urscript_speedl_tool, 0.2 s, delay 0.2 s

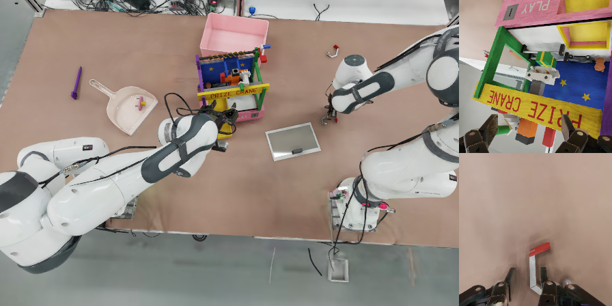R 496 1072 564, 11 99 -11, -23 -8 -97, 30. L -14 826 483, 37 34 86, -92 27 29, 75. Camera 1090, 1 95 32, 100 -1 0

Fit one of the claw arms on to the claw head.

speedl(in_tool([0.000, 0.000, 0.000, 0.00, 0.00, 0.00]), a=5) # right
rq_move(165) # right
speedl(in_tool([0.000, 0.000, 0.000, 0.00, 0.00, 0.00]), a=5) # left
rq_move(26) # left
